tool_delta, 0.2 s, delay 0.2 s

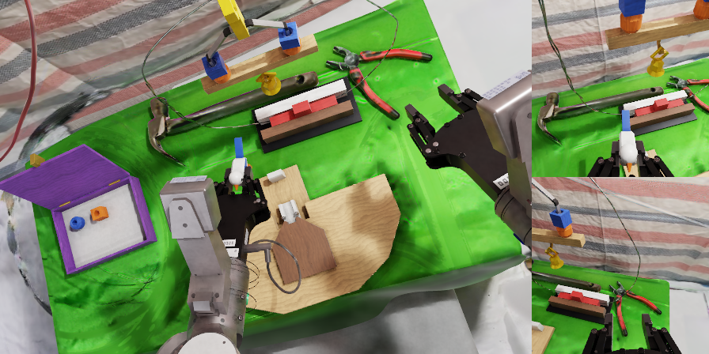R 76 508 155, -45 47 76, 86 2 50, 34. L -164 560 90, -5 55 84, 100 1 5, 18. Camera 713, -22 96 15, 98 22 0

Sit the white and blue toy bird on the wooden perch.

R500500500500500500501 L590533468482499511482
